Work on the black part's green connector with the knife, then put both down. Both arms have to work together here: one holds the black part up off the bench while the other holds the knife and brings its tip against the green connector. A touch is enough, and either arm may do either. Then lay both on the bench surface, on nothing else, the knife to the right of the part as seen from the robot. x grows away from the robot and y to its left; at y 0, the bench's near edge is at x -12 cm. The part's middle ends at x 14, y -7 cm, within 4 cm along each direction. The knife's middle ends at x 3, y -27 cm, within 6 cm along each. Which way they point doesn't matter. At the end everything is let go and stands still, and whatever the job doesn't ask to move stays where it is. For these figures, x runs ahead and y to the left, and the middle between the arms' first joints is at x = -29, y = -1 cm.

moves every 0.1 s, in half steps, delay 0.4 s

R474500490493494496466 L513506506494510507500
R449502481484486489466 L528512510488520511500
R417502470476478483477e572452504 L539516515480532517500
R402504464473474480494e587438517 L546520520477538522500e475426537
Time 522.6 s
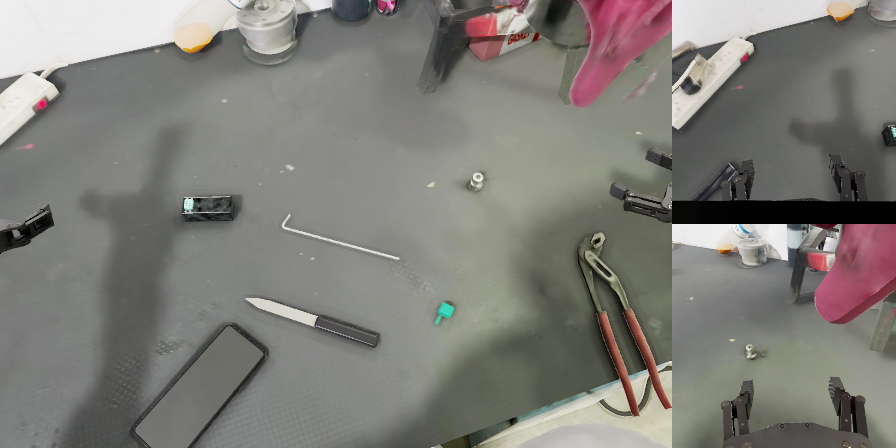C561 R595642346437529572575498567073e615658232 L400642331493557582600503506072e408631205

R392512456471472477500 L546518521476538524500e479426546
R391512458473474478500 L544518521476540526500
R389510460480476482500 L548516522476542524500
R390510462484478485500e536458564 L551516525476540524500
R391514460487480488500e520470560 L549514525476540524500
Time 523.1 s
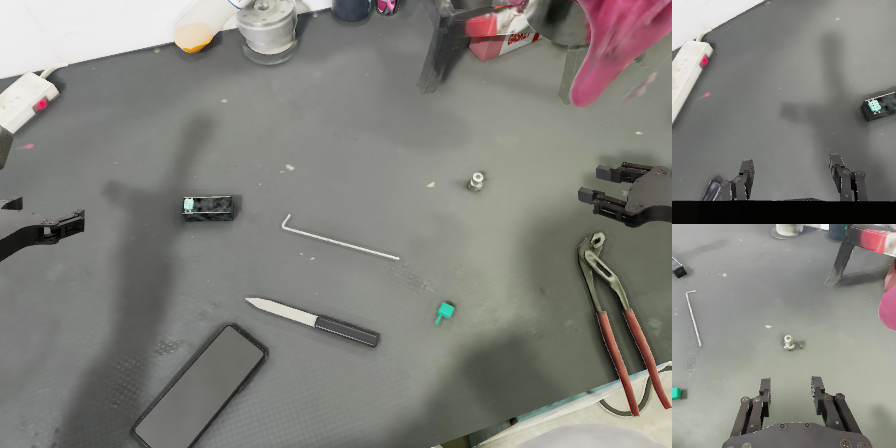C561 R576643339432551552563504578039e626650236 L411647335505570571596517477072e405621213

R398522458491482487500 L549514525476542524500
R394524457496484493500 L545516523476540524500
R400534457497486489500 L545518523474540524500
R400536450498486487500e507452577 L547518524474540524500
R404534452500486485500e492460587 L547516524476540524500
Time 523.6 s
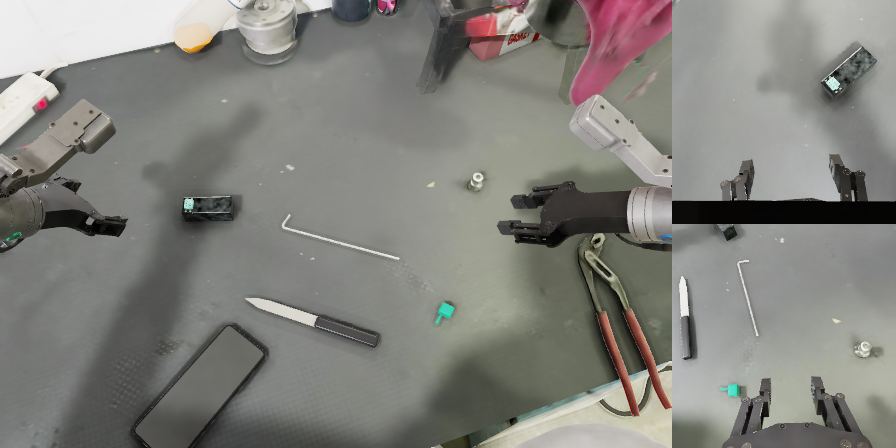C561 R548647329431565531549510587039e635640252 L424652340511585551575526439072e406607229

R406536450501486484500 L550520523476540524500e563444578
R404536450501486484500 L552522521476540524500e575446578
R404534450501486482500e431490609 L548520522478540527500
R407534453502486480500e416494605 L550522521478540525500
R422528461503488482500 L547522518479536521500
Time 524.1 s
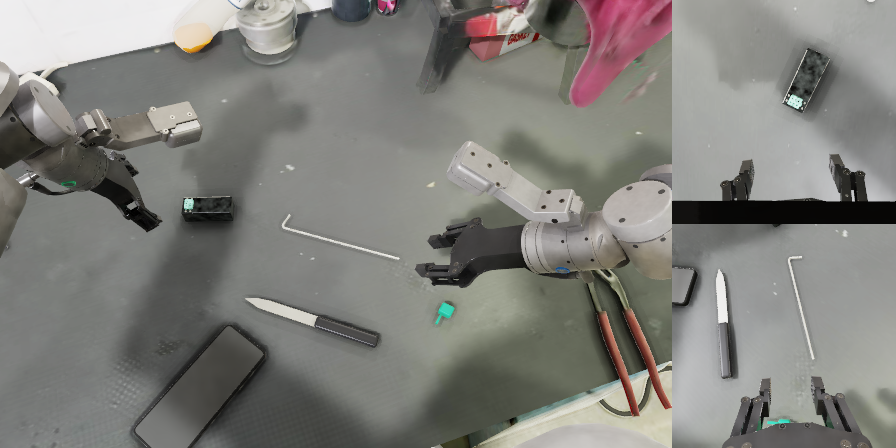C561 R524657318437574523542508590039e633631270 L438658345508596527541521411072e418596249

R431524464502490486500 L543520517482530520500e603466555
R448520472501492490500 L523510515487522517500
R459514478500494492500e454474545 L509504513491516516500
R480506490e480468532 L498502506495508509500
R495500503 L497500503
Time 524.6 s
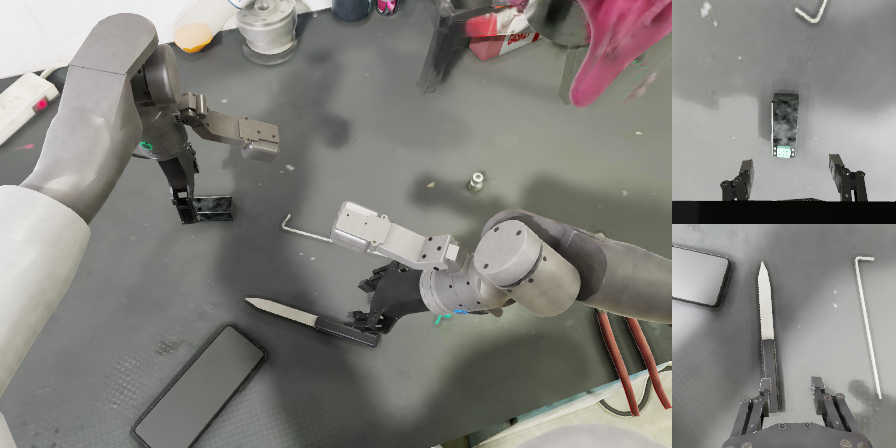C561 R504666306447583518534502594039e617630291 L452664349496600507506507400072e438588265

L496498501
hold
hold
hold
hold
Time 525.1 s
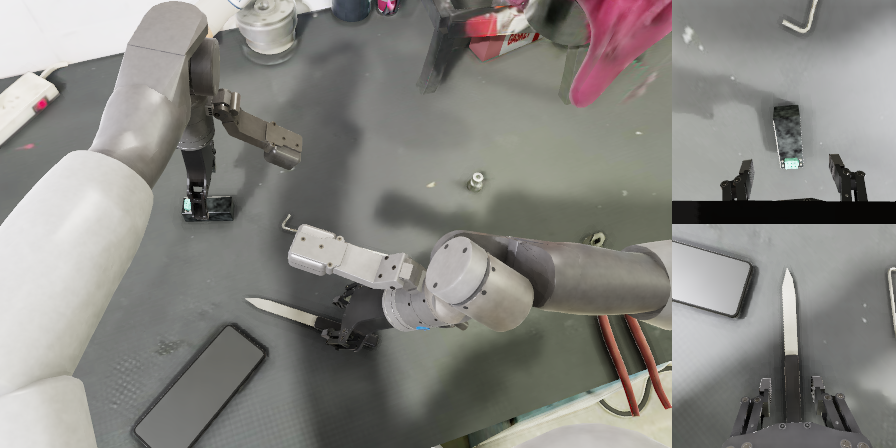C561 R498668304450585516532500595039e609629297 L453665351490599504498503400072e450586270

R497520503 L512522501500496494479
R492538506 L527544501501494488479
R492546498e502500499 L523556500501494490486
R495542494e505486506 L513552498498498493500
R501530502 L504542499
R502526501 L504534499
R501514498 L502518501
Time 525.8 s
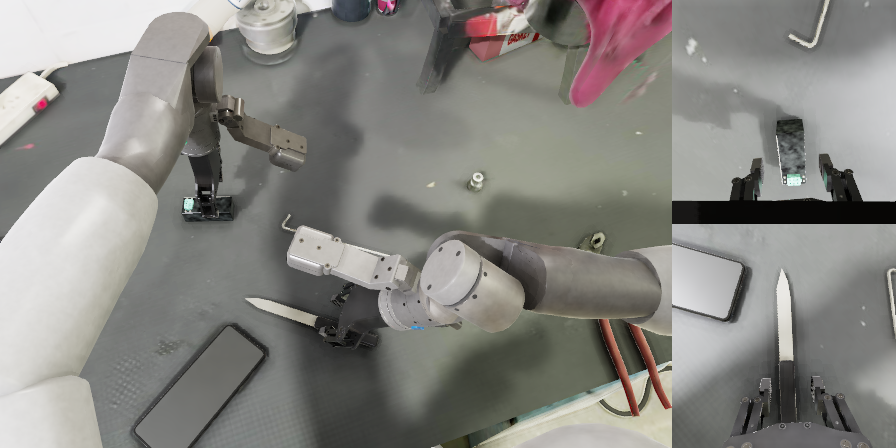C561 R497673304449585516532501595039e609631297 L456671351495600504500504400052e450588270

R502508494e502486507 L500508500
Re502484507
hold
hold
hold
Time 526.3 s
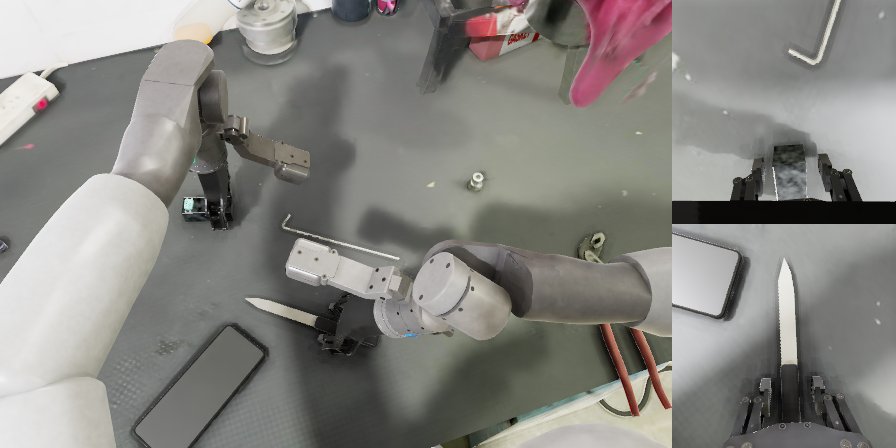C561 R497678304450585516532501595039e610629297 L457677351496600503501503400052e450593271

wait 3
R500500500500500500468 L500500500502498501464
R500500500500500500468 L500500500500498500464
R500500500500500500480 L500498500500500500475
R500500500500500500492 L502500501501500498487
R500500500500500500492 L502500499500500500487
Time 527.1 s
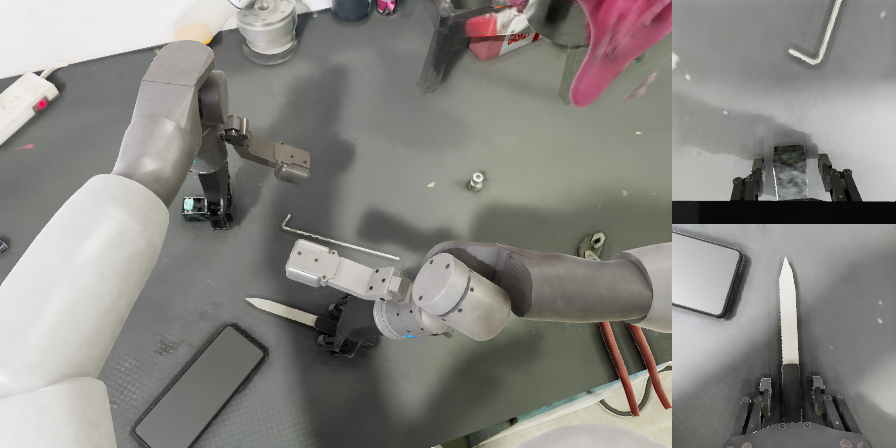C561 R497678305450585517532500595028e610628298 L457678351496600504501504400041e450593271

R500500500500500500492 L500498500500500500487
R516474509498498499490 L510468495500512500490
R531448515497496497490 L518438488499522502490
R552426538499496498490 L522436488501540504490
R568422545497494497490e560416492 L525454486498552506490
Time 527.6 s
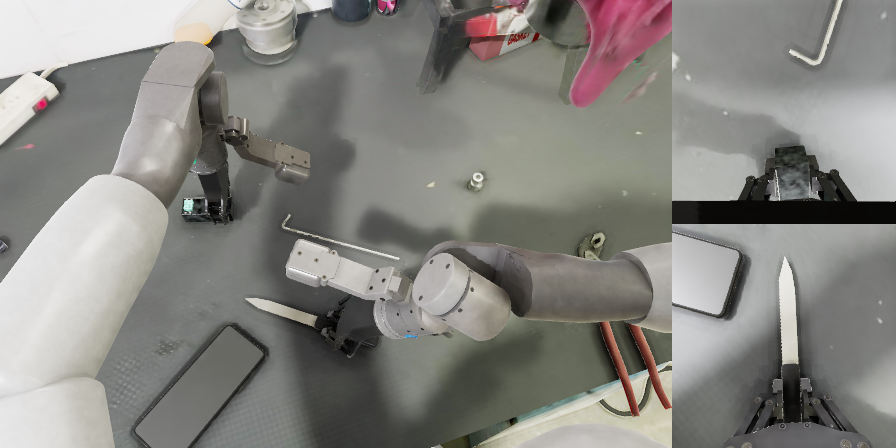C561 R497678305450585517532500595017e611626298 L457678351496600503501503400029e450591271

R581430552497496497490e570406483 L525476484496556505490
R585438558499496496490 L522486488498556506490
R585448553496496493490 L520490487498556506490e502466492
R581450552495496494490e545414467 L518490487498556506490e506466493
R576452553497498495490 L519490485498556508490
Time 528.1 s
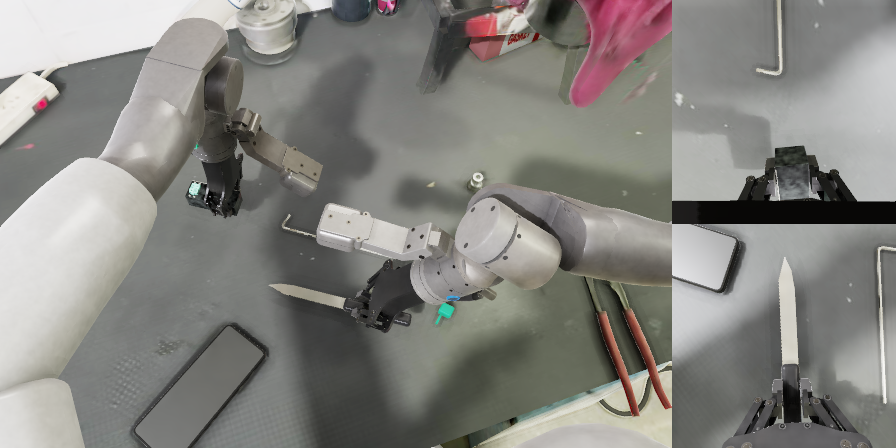C561 R511663310451587508526506596017e621613296 L463667347494600503465501406029e448583268

R572454548497498495490 L526492481498556508490
R562460539497498497490 L539492474498556506490
R554464536499498498490 L549490466496556505490
R544472529499498498490 L559490463496558505490
R535476523 L565490462498558506490
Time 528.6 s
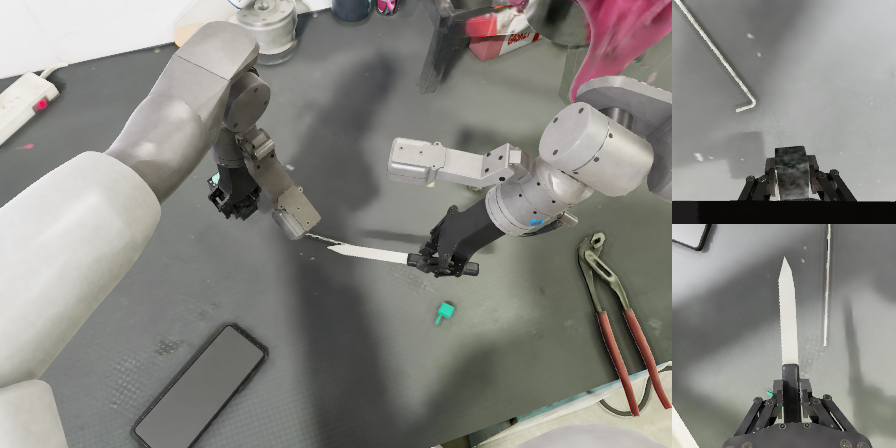C561 R531652320456590500520510597017e632596289 L469665344491599506423497436029e448576267

R526482518498500499490 L568490457498558506490
R522484517 L568490457496558505490
R517488513499500498490 L568490459496558505490
R513490512 L568490459498556506490
R508494509 L561492461499550504490
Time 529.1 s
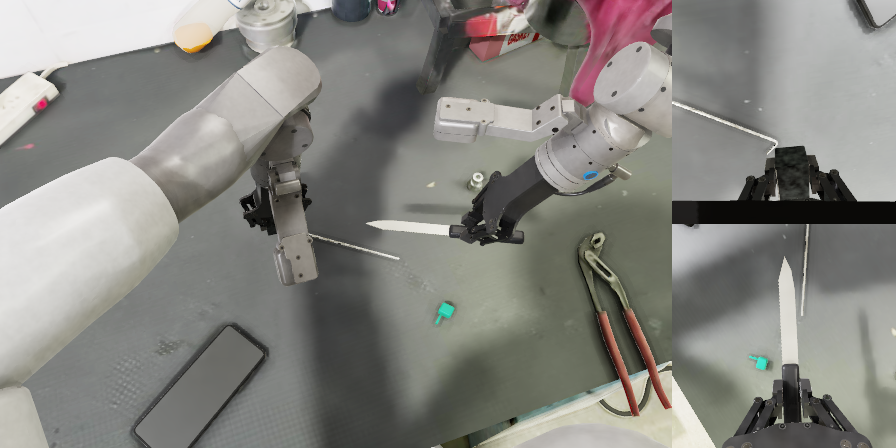C561 R541646326458591497519512598017e635592285 L482663335489599509402491482029e449570265

R507496506 L556494464497546503490
R505496506e501484496 L543494473497534503490
R505496506e501482498 L535496481498526501490e496516507
R502496507 L517498490499514502490e492518506
R499498504 L508502494
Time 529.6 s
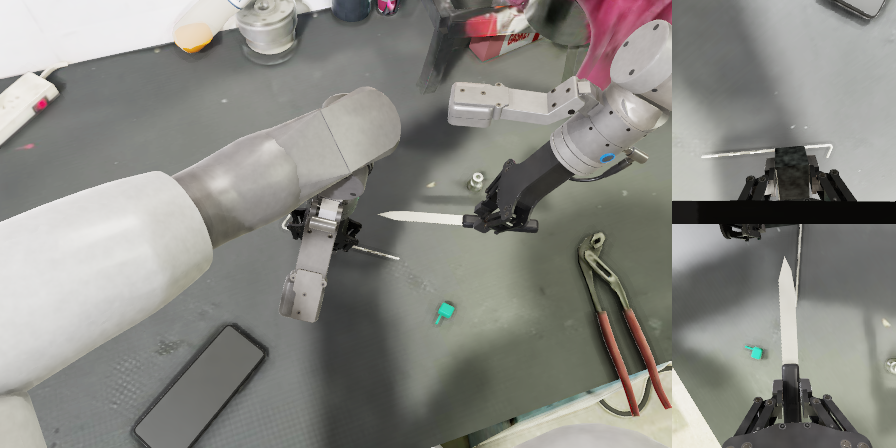C561 R544644327459591496518513597017e636590284 L497661326489599512405486529029e451568264

hold
hold
hold
R479508507
R460516509
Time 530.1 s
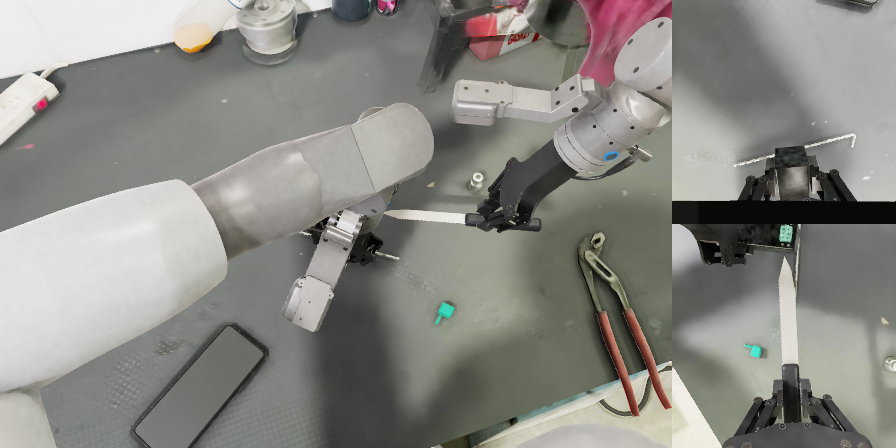C561 R544644328459591496519513597017e635588284 L501660323489599513409485539029e451569265

R463524504
R477526500
R488522499
R490518497
R494510498
R499506498e498490501
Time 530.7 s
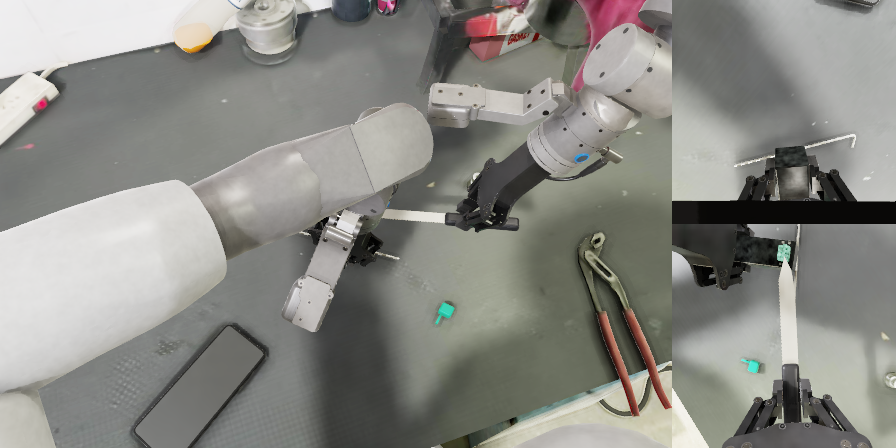C561 R538647329459591497519512597017e632588288 L501660323489599513409485539029e451570265

Re498490499
hold
hold
hold
R522484496 L496528484495496490490
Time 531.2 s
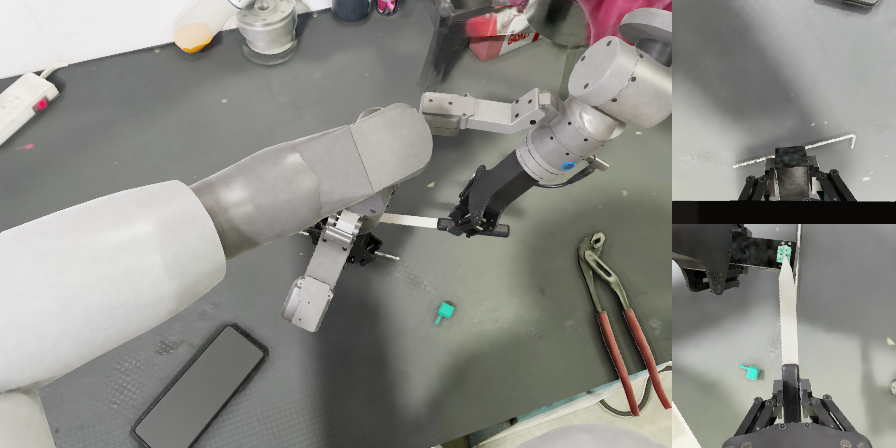C561 R537650329459591496519513597017e632588288 L501660323489599513409485539029e450570265

R544470492 L490556468487492482490
R550472493 L483572464486492483490
R543482494 L487572471489494487490
R524492495 L493558481492496491490
R509496498 L495544490493496494490
L497524497
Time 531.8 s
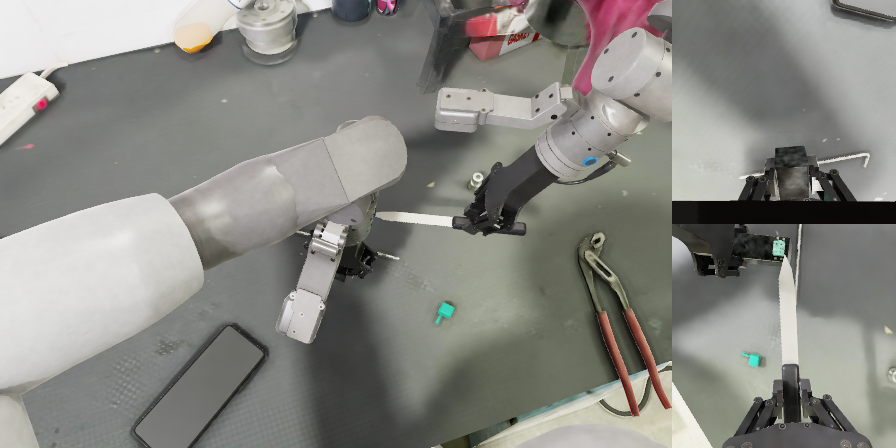C561 R544646328459591496518513597017e635588285 L500668319498600507407496537029e445575265

L494510500
L496502501
L496502501
L496502501
L496502501
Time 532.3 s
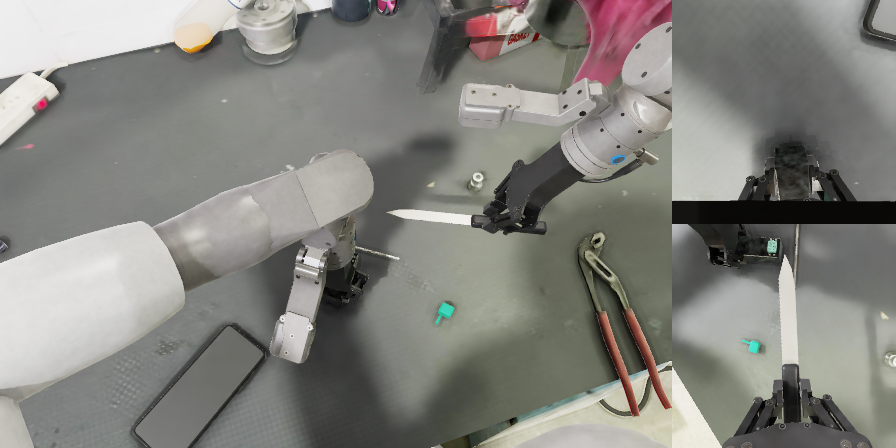C561 R547645327459591496519512597017e637588282 L500677316503600502406502535029e441582265

L496502501
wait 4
R512518495503498503490 L500500500500500500517
R526534491505498504490 L500500500500500500517
R542558483507502504490 L500500500500500500514
R550570479510502507490
R553582476510502507490 L494472492
R551586475509502507490 L488444484
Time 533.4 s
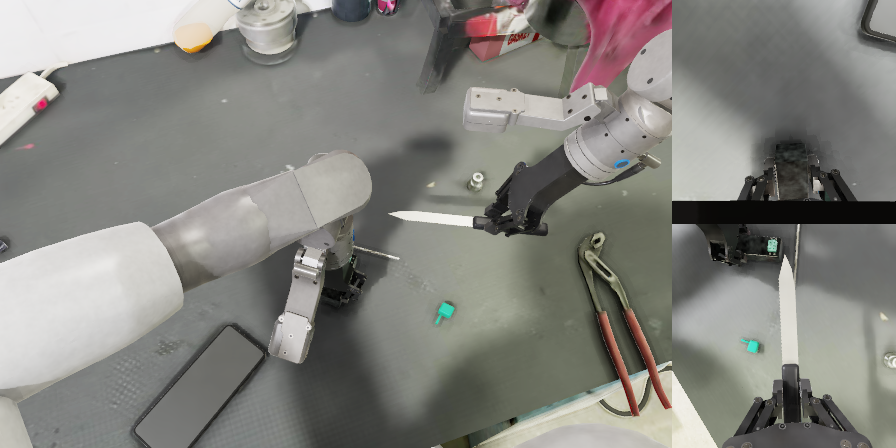C561 R549647327457590498517510598017e640590277 L499677316503600502406502535042e440581265

R538582478505502504490 L465432461
R528576483503502503490 L449436438501502498500
R515560490 L445456430
R513550491 L449474431499500498500
R507536498 L460486443
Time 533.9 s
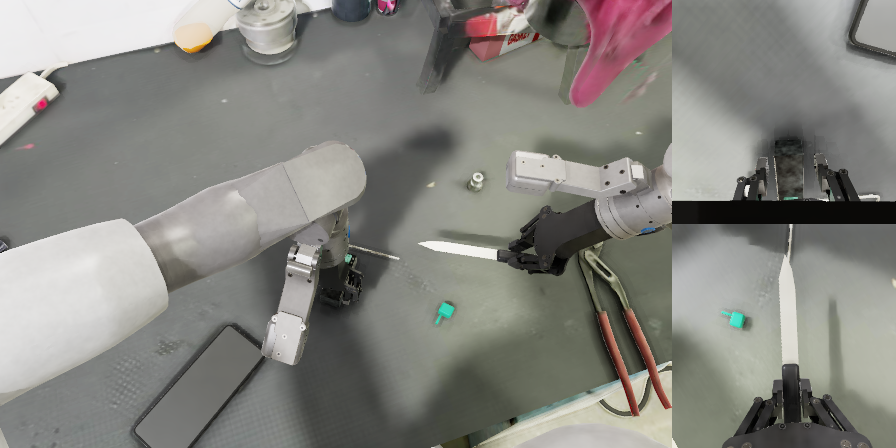C561 R560666323452587508518501598017e647597262 L496669312503600502406502534045e436577260

R505530497 L468490458
R504518499 L485496479
R502508499 L496498493
hold
hold
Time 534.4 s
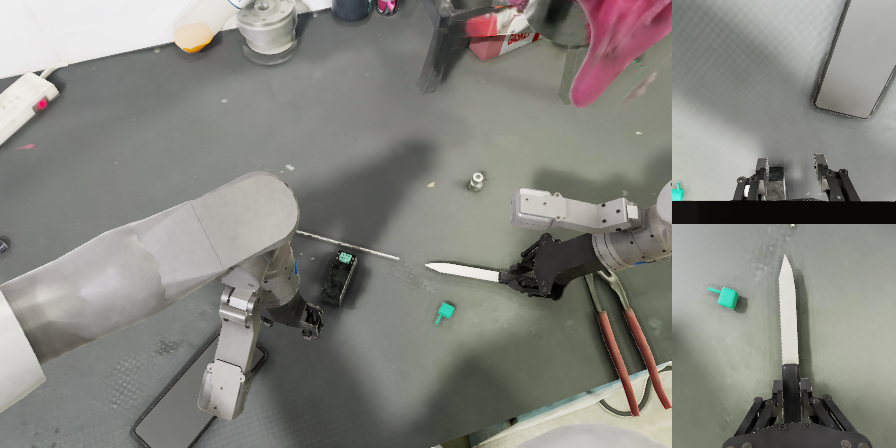C561 R563677321451587509518500598017e648598259 L484662298505600501406504534045e424571248

hold
hold
R502502501500500500515
R502502501502500501515
R502500501502500501512
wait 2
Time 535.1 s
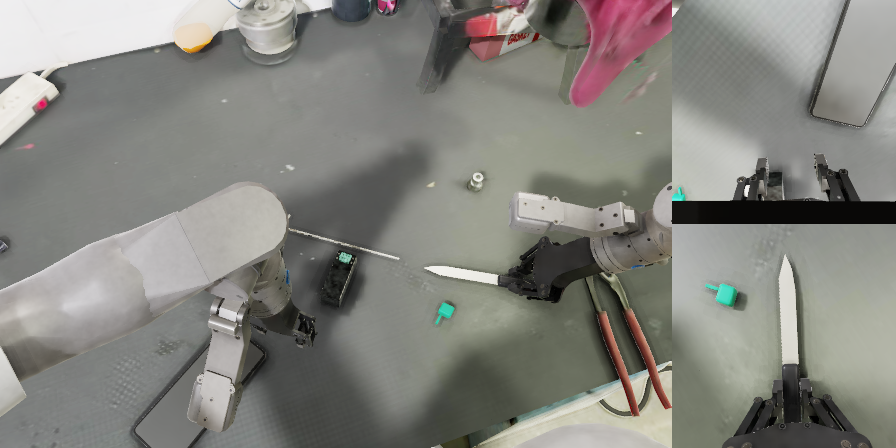C561 R563678321451587508518501598018e648598259 L484662297505600502406504534045e422570246

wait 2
R499474502
R502446507
R498414529
R494398544
R488398563
